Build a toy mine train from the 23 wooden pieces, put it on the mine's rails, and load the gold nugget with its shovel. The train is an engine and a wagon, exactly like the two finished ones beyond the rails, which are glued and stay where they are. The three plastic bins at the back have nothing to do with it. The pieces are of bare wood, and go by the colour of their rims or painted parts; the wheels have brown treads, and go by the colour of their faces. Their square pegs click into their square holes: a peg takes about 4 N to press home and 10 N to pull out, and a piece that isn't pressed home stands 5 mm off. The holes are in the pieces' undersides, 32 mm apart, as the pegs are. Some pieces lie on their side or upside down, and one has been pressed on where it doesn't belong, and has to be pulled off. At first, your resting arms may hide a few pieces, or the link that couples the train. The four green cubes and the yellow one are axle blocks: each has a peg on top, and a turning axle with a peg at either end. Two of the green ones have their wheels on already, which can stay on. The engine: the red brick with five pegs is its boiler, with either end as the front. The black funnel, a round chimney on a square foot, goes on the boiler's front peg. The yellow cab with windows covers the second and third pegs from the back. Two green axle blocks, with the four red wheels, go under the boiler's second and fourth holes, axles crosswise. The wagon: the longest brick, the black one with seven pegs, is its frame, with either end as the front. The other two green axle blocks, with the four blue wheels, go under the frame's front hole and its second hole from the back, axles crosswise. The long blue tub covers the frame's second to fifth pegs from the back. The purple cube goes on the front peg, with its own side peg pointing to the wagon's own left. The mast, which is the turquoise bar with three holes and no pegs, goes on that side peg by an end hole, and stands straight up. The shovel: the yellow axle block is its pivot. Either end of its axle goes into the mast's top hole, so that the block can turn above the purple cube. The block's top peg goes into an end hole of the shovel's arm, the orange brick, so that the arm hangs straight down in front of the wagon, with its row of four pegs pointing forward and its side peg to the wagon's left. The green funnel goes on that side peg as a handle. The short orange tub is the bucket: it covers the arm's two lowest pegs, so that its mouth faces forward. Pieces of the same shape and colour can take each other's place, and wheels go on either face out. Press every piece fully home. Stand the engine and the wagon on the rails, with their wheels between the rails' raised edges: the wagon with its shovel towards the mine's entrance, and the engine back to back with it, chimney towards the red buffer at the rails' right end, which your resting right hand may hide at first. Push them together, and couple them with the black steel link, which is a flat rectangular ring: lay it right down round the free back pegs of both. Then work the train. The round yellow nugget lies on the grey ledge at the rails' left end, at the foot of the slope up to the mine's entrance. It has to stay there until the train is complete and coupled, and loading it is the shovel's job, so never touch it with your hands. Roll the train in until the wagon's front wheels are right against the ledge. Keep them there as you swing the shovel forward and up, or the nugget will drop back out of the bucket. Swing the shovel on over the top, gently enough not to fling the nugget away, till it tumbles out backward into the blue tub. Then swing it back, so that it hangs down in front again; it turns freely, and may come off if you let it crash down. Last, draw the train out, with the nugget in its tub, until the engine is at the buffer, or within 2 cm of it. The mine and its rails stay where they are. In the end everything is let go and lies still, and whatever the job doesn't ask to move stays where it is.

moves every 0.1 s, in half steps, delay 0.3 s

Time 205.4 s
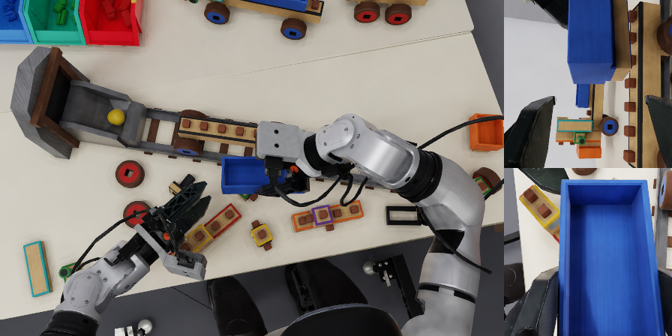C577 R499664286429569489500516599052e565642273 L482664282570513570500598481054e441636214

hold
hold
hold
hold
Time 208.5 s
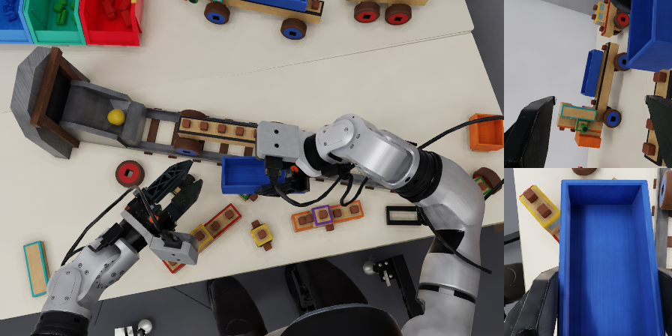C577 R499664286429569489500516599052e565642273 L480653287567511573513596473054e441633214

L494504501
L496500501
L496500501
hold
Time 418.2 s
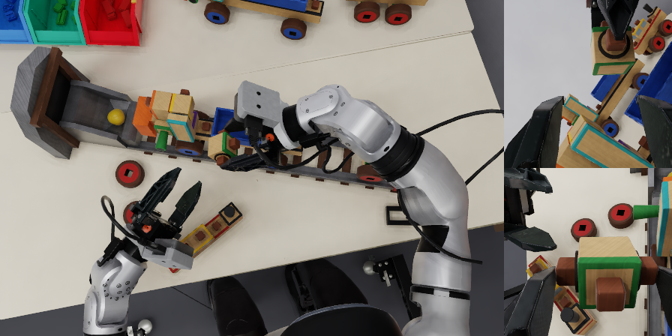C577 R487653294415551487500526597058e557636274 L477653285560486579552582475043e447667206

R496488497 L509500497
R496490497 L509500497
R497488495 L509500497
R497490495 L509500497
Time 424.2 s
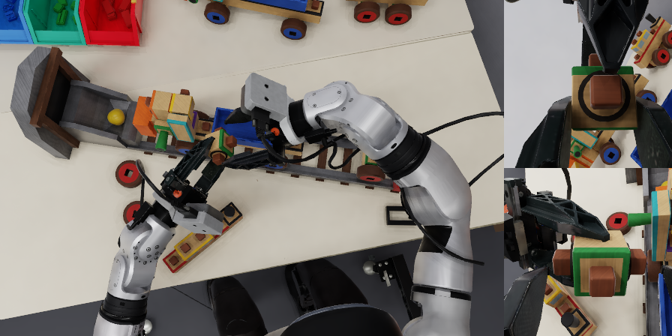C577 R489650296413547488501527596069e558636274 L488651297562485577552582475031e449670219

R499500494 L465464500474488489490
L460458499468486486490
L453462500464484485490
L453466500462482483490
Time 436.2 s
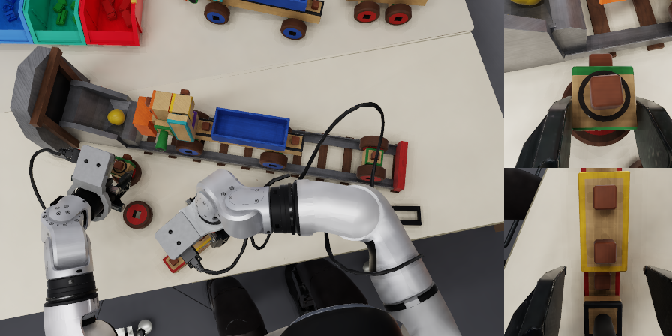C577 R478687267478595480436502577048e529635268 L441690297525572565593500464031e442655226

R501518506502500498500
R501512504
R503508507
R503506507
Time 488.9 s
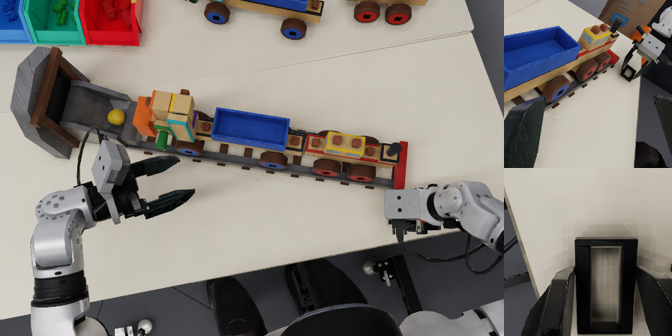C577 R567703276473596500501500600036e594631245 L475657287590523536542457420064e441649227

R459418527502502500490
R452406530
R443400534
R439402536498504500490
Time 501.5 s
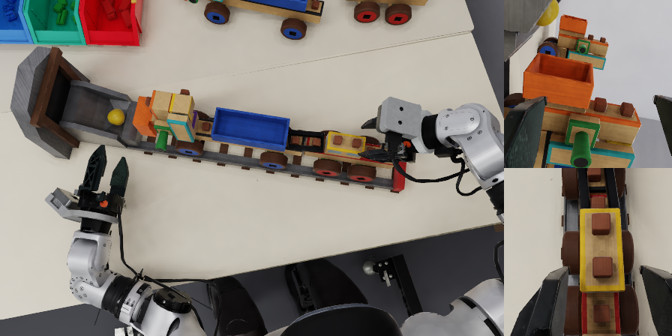C577 R543672303430571511516500599043e589634256 L440678301515501599480402504064e465679233

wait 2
R496504499500500500504
R492508501
R487510502
R486512501502498500500
R486514499
R488512500
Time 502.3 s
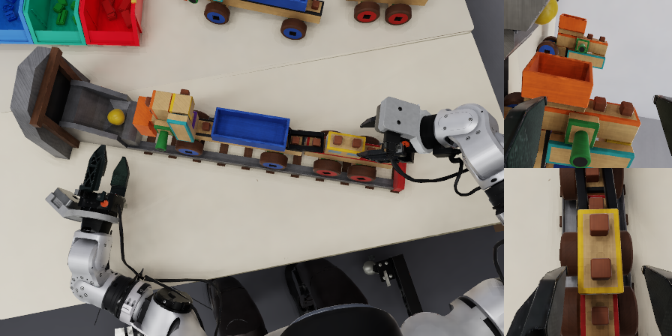C577 R542673304430570512516499599046e588635256 L440678301515501599480402504064e465680233

R488512500
R488514500
R488516498
R488516498500500500500
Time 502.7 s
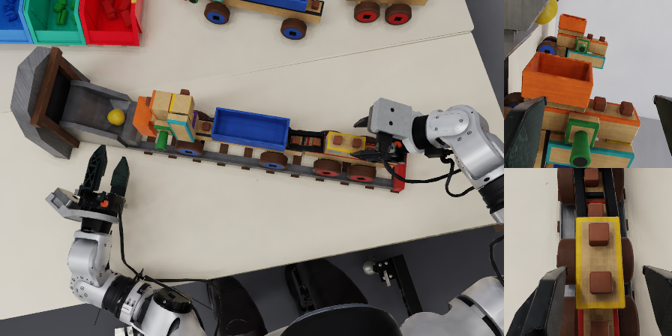C577 R540674304430570513516498599047e588636257 L440678301515501599480402504064e465680233

R490516498
R490516498
R488514500
R488516500
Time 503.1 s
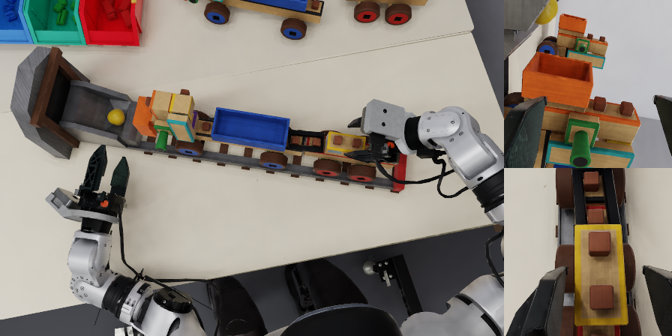C577 R538676305429569513517498599047e587637258 L440678301515501599480402504064e465680233

R488516500
R490516500
R492516501
R494516501
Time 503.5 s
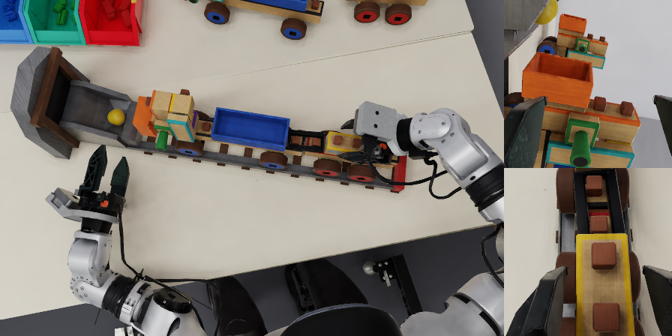C577 R535678305429569513516498599047e586638259 L440678301515501599480402504064e465680233

R498512500
R500508500
R502506498
R502506498
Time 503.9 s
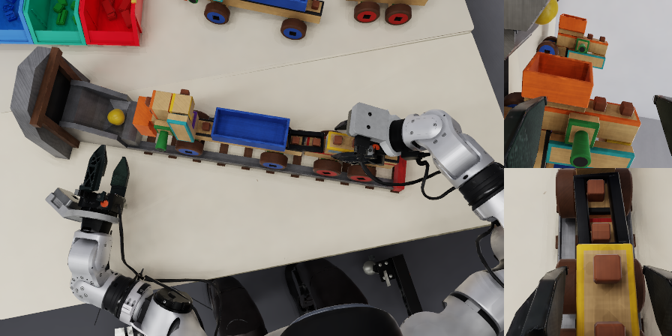C577 R533680305428568513516498599047e585639260 L440678301515501599480402504064e465680233

R502506498
R504506499
R502504498
hold
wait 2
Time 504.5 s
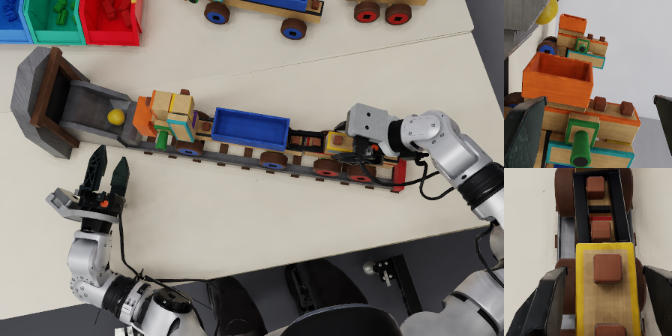C577 R533681305429569513516499599047e585639261 L440678301515501599480402504064e465680233

hold
R500500500500500500460 L500500500500500500473
R500498500500500500460 L500500500500500500473
R500498500500500500467 L500500500500500500483
R500500500500500500470
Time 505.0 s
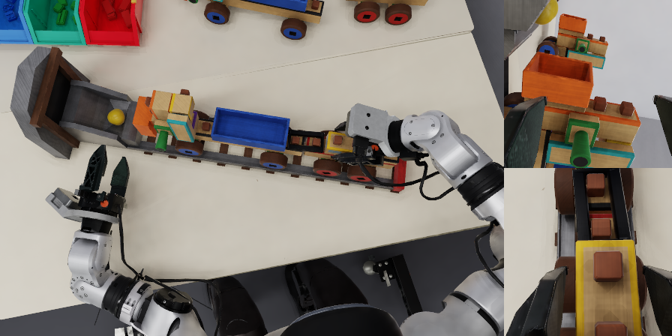C577 R533681305429569513516499599040e585639261 L440678301515501599480402504059e465680233

R502500502500500500470
R502500502500500500470
hold
hold
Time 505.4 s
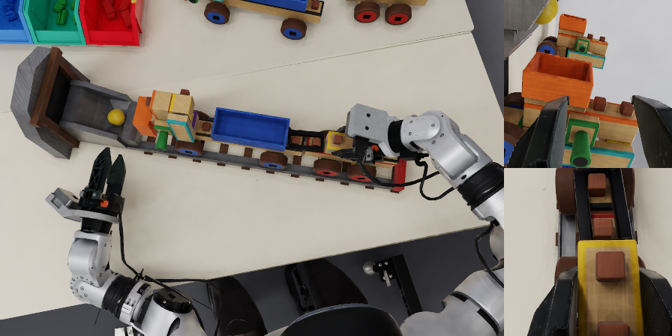C577 R533681305429569512516499599031e585639261 L440678301515501599480402504037e465680233

hold
R496500501
R492500501
R481500503
R473500505
R460500507 Le505494519
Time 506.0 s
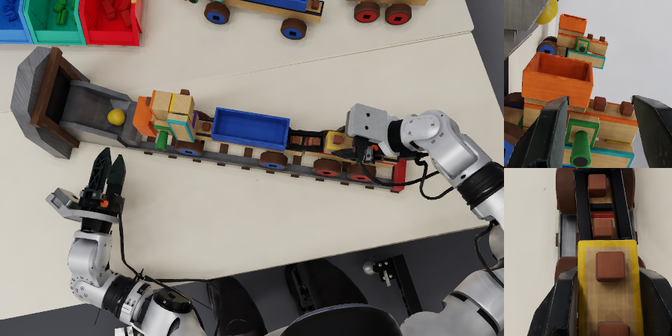C577 R533681305429569512515499599031e585639261 L440678301515501599480402504037e465680233

R456500506 Le506492521
R452500508 L498504500
R452500508 L498508498
R466500506
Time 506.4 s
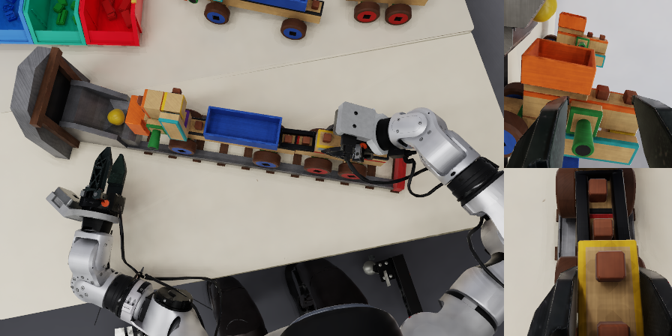C577 R528681306429570512515498599031e582640263 L440677302516500599480402503037e465679234

R473500505
R475500506
R471500505
R481500503 Le504494513
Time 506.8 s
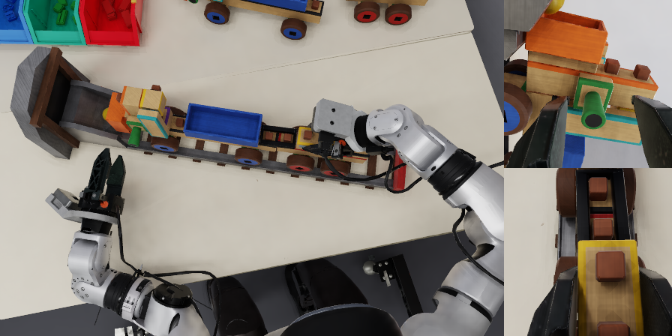C577 R520681307429570512515498599031e578641267 L440678301515501599480402504037e466679235

R486500501 Le504494513
R485500503
R481500503
R483500503
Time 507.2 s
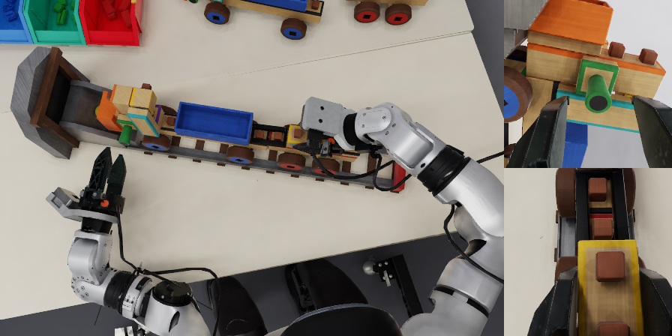C577 R516681307429570512515498599031e575641268 L440678302515501599480402504037e466678236

R486500501
R487500502
R492500501
R494500501
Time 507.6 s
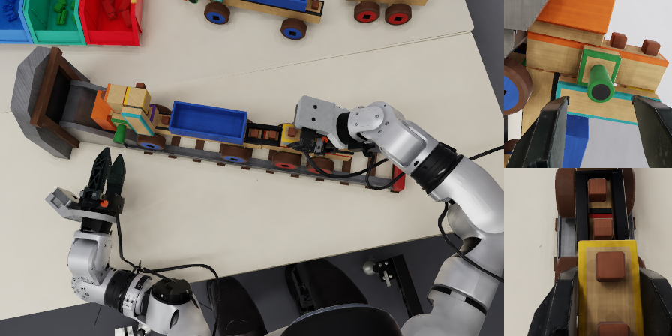C577 R514681308429570512515498599031e573642269 L440678301515501599480402504037e466678237

R494500501
R494502501
R494500499
R494500499
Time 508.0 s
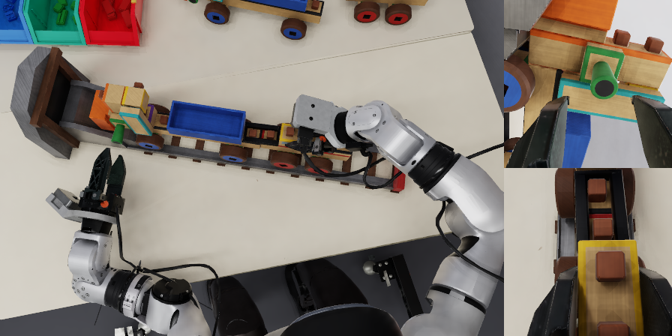C577 R513681308429570512516499599031e573642270 L440678301515501599480402504037e466678237

R494502499
R494502501
R494502501 L504498513
R494502499 L506496523504502501500
R494500499 L504496521
R494502499 L505500519
R494502499 L505498519
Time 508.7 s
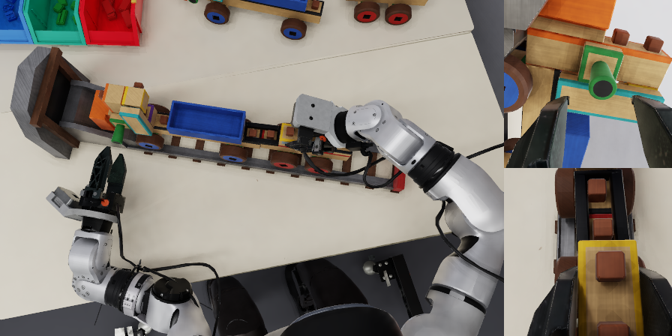C577 R513681308429570512516499599031e573642270 L440677302515500599480402503037e466678238

R494502501 L502498521
R494500501 L501498514
R494502499 L501500514
R494502499 L499498514
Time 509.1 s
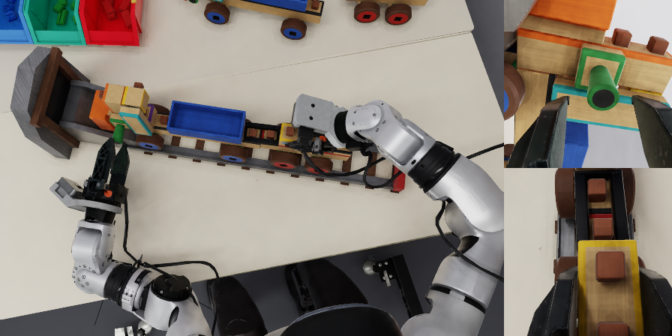C577 R513681308429570512516499599031e573642270 L441677306516499599480402502037e466677239

R494502499 L501498516
R494502499 L501498518
R494500501 L500498512
R494500501 L499498506
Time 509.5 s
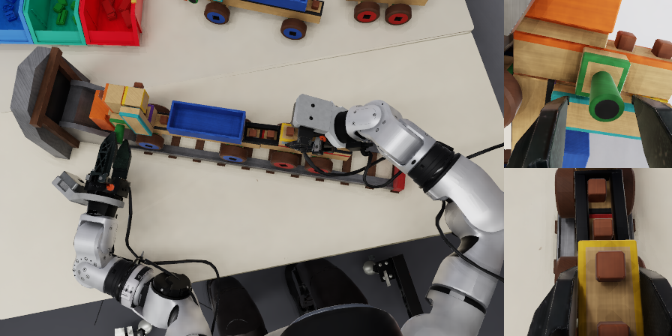C577 R513681308429570512516499599031e573642270 L442678308516499599480402503037e465676239

R494500499 L496496501
R494502499 L496496501
R494500499 L496496501
R494500501 L498496502
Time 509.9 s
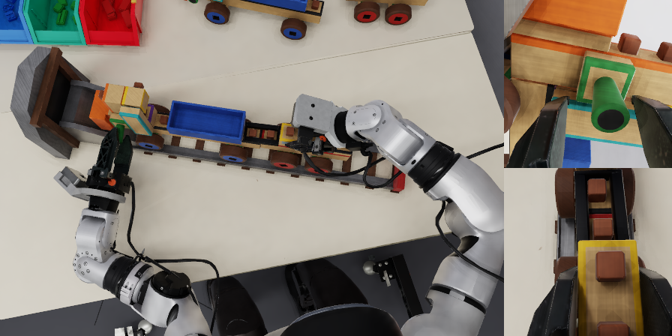C577 R513681308429570512516499599031e573642270 L442678310517500599480402503037e465676240

R494502501
R494502499
R494500499
R494502499 L500498500502500502482
R494502501 L500498500502500502482
R494502501 L498500500500500502490
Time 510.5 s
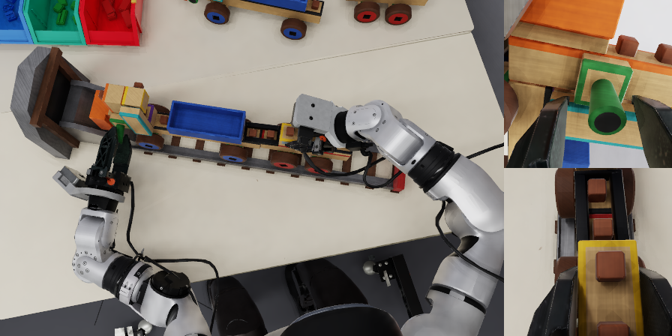C577 R513681308429570512516499599031e572642270 L442677310516500599480402503037e465675240

R494500499
R494500499
R494502499
R494502501 L496500499501500508500
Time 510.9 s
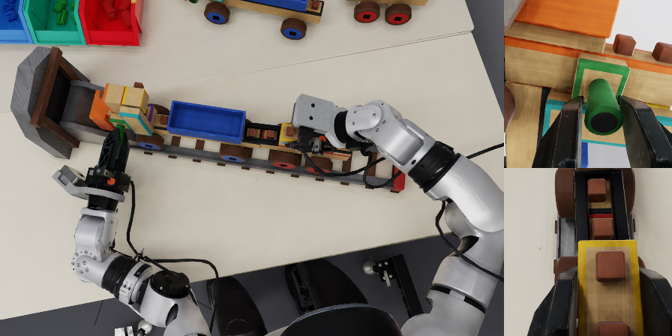C577 R513681308429570512516499599031e572642270 L442677310516499599481402502020e465675240

R494500501 L492496501501500514500
R494502499 L487490502504500525500
R494502499 L485486503506500532500
R494500499 L485484503508500536500
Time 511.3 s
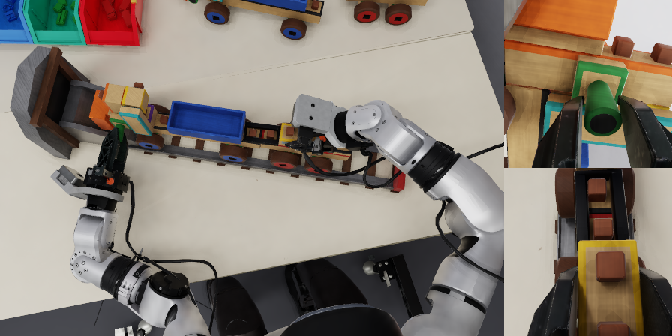C577 R513681308429570512516499599031e572642270 L442677310516500599484401502020e464675240

R494500501 L487482502508500536500
R494502501 L487480502508498536500
R494502499 L486476501510498536500
R494502499 L486472501510498536500
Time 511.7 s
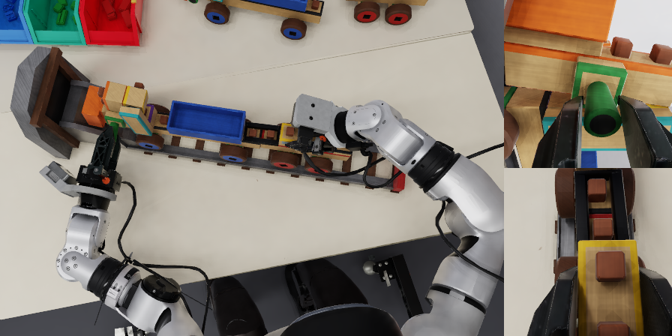C577 R513681308429570512516499599031e572642270 L439675311517500598503400500020e460673238

R494500499 L487470502510498536500
R494500501 L490468500510498536500
R494502499 L490466500512500537500
R494502499 L492464501512500537500
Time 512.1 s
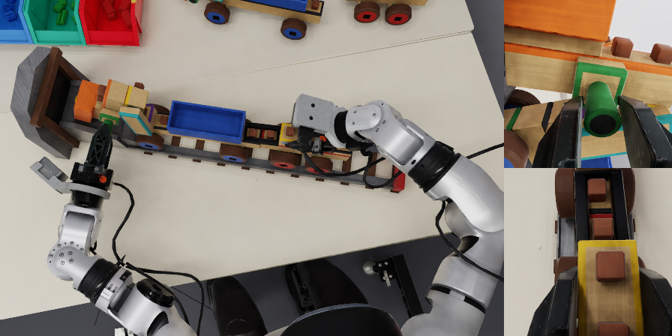C577 R513681308429570512516499599031e572642270 L437672311517501598524403497020e458672237

R494500499 L494466501512500537500
R494500501 L496466499512498537500
R494502501 L496464497511498539500
R494502501 L500462498511500539500
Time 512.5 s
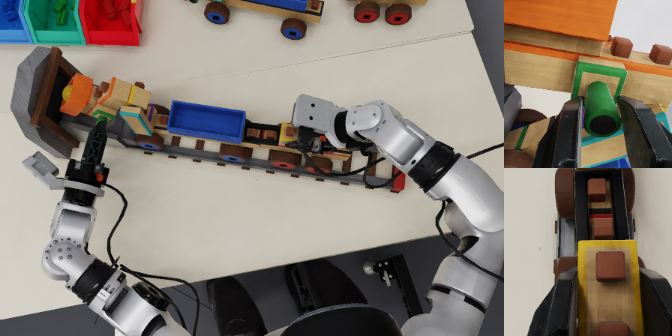C577 R513681308429570512516499599031e572642270 L436669311518502598544410494020e456671236

R492500499 L500460498514500537500
R494500499 L504462499514500537500
R494502499 L507462497512500537500
R494502499 L509462497512500537500
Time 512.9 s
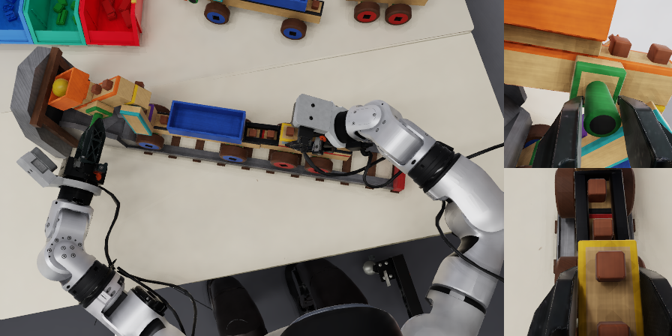C577 R513681308429570512516499599031e572642270 L436665311517503599563423491020e454671234

R494502501 L509464496512500537500
R494502499 L513466496512502537500
R494500501 L515466495512502537500
R494500499 L515468495512502537500
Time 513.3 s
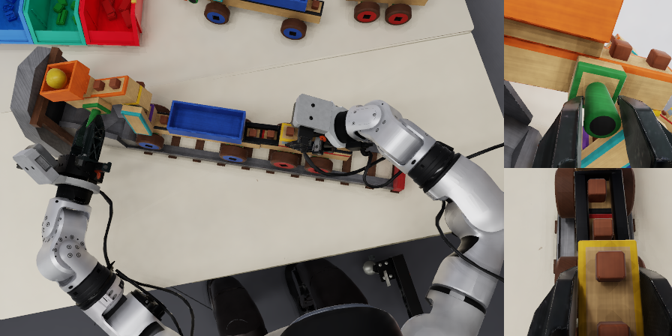C577 R513681308429570512516499599031e572642270 L437661311516502599578438489020e453670233

R494502499 L517472495512502537500
R492500499 L519474495510502536500
R494500501 L519478495510502536500
R494502501 L521480494510502536500
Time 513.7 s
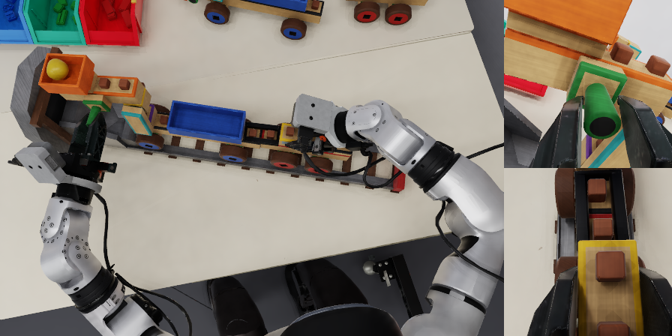C577 R513681308429570512516499599031e572642270 L438656311516501599590458486020e453670231

R494502499 L521484494508502536500
R494502499 L523486494508502536500
R492500499 L519488493508500536500
R494502499 L514486492510496536500
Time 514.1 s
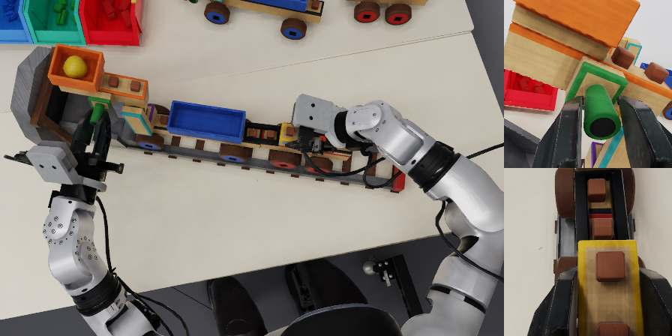C577 R513681308429570512516499599031e572642270 L442653311516500599597479484020e452670230

R494502499 L512486492510496536500
R494500501 L512486492509496538500
R494502501 L510488492509496538500
R494502499 L512488492509496538500
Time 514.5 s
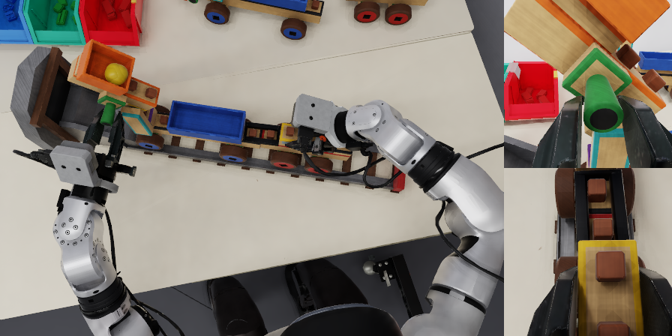C577 R513681308429570512516499599031e572642270 L447652310519501598598500481020e451671228

R494500499 L512490492510496536500
R494500499 L507490493511494539500
R494502501 L507492493511494539500
R494502501 L507492493511494539500
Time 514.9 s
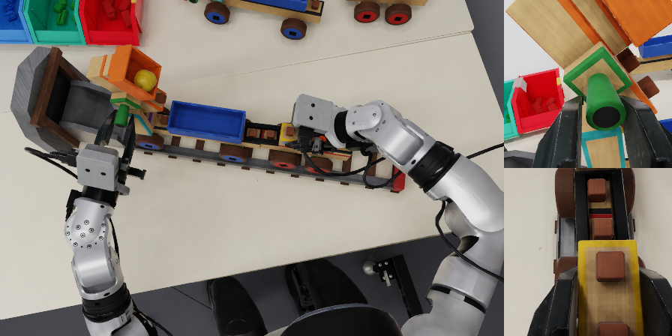C577 R513681308429570512516499599031e572642270 L452651309521502598595522479020e451671225

R494500499 L507492493511494539500
R494500499 L505494493514494537500
R494502499 L505494495514494537500
R494502501 L505494495513494539500e489490484
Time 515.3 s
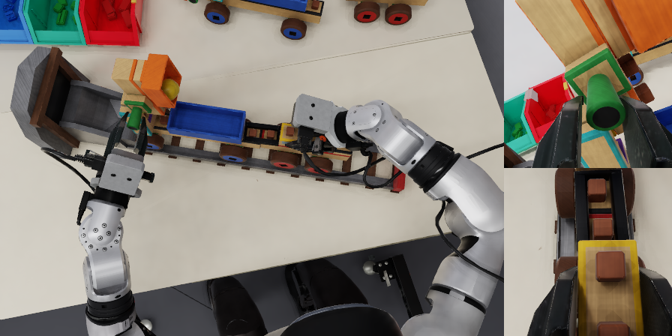C577 R513681308429570512516499599031e572642270 L456652308521503598588542480020e450670223

R494500499 L503494494513494539500e488486486
R494500499 L505496495513494539500
R494502499 L505498495514494537500
R494502501 L503498494515494539500
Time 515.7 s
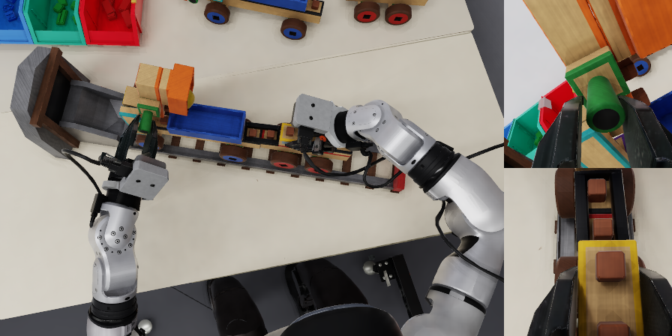C577 R513681308429570512516499599031e572642270 L459654308520503598577561482020e449670221

R494502501 L501496496514496537500
R494500499 L494492497511496526500
R494500499 L494490497512496525500
R492502499 L492492497512494525500
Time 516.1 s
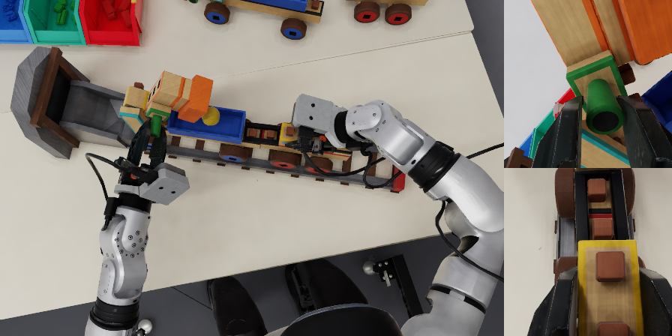C577 R513681308429570512516499599031e572642270 L463657307519504598562577485020e448668219

R494502499 L492492499511494526500
R494502499 L492494499512494525500
R494502499 L494494499512496525500
R494502501 L490490498511496516500
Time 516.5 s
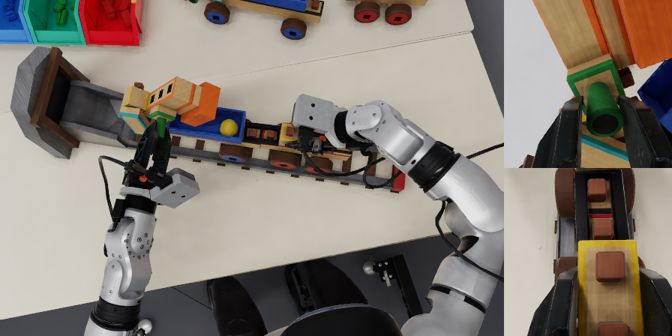C577 R513681308429570512516499599031e572642270 L464659307519504598550585486020e447668218

R494500501 L488484500508496510500
R494500499 L484482499508494503500
R494502499 L484482501508494503500
R492502499 L484482501508494503500
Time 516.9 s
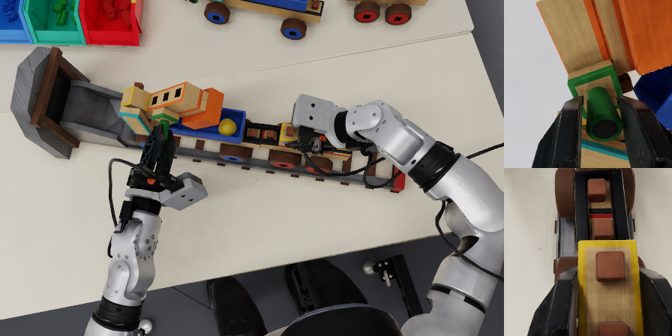C577 R513681308429570512516499599031e572642270 L466661306520504598541591488020e447667218

R494500501 L484482501508494501500
R494502499 L484482501506494501500
R494502499 L486488499504494501500
R494500499 L490494500
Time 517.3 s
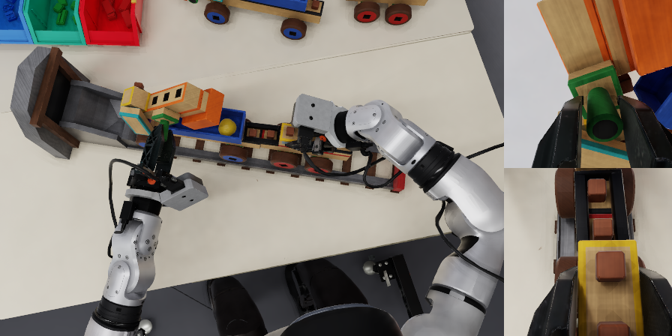C577 R513681308429570512516499599031e572642270 L466661306520503598540591489020e447667218

R494502501 L494498499
R494502499
R494502499
R492500499
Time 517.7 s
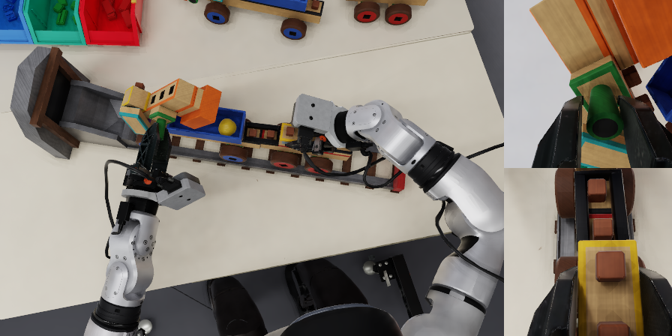C577 R513681308429570512516499599031e572642270 L464659306518501598539592492020e447667218

R494500501
R494502501
R494502499 L498494502500502490500
R494500499 L496490501498502479500
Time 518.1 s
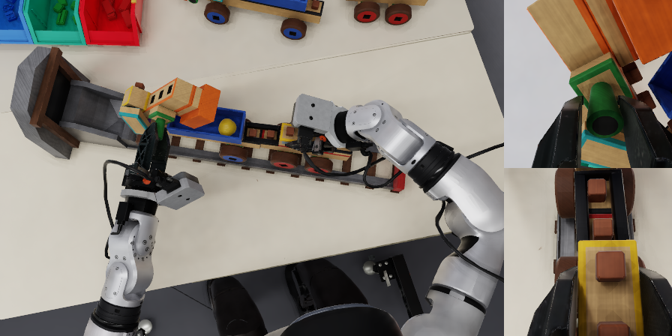C577 R513681308429570512516499599031e572642270 L464659306517501599540592492020e447667218

R494502499 L489482502494502464500
R494502501 L487478504491502458500
R494500499 L483476505492502454500
R494500499 L481478505492502454500
R494502499 L479482504492502452500
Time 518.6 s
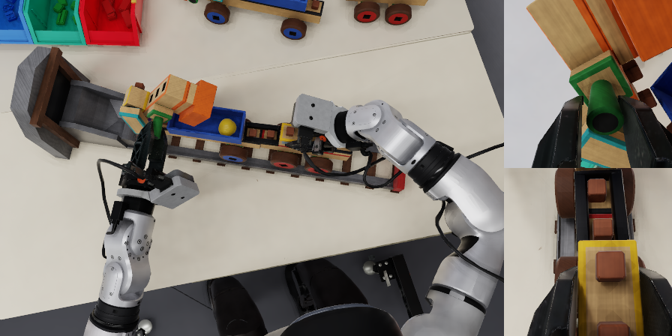C577 R513681308429570512516499599031e572642270 L462657306517501598550586490020e447668218

R494502501 L477484504491502452500
R494500501 L477488504491502452500
R494500499 L479490504491502452500
R492502499 L479492504492504452500
